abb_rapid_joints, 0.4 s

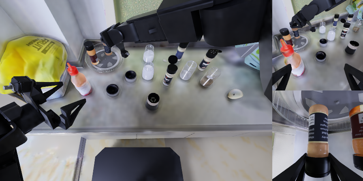R joints -82 -6 123 -49 72 3 -5, 727 165 111, 53 63 -57, -76 65 0, 40. L joints -18 -10 30 130 49 -45 -59, 390 216 170, 77 -53 -35, -57 -82 -1, 99. Torso joints 91. Base. Camera 216 25 488, 50 -1 -86, 0 -100 1
T_ROB_R: MoveAbsJ [-81.7,-6.0,122.7,-49.2,72.4,3.4,-5.1], vmax, fine, tool0;
T_ROB_R: g_MoveTo 40.0;
T_ROB_L: MoveAbsJ [-18.3,-10.0,29.8,129.7,49.2,-44.8,-59.3], vmax, fine, tool0;
T_ROB_L: g_MoveTo 99.0;
Set_torso [91.4];
Set_base [0.0,0.0,0.0];

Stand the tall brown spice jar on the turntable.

T_ROB_R: MoveAbsJ [-81.7,-5.8,122.7,-47.8,72.7,2.7,-4.6], vmax, fine, tool0;
T_ROB_R: g_MoveTo 26.1;
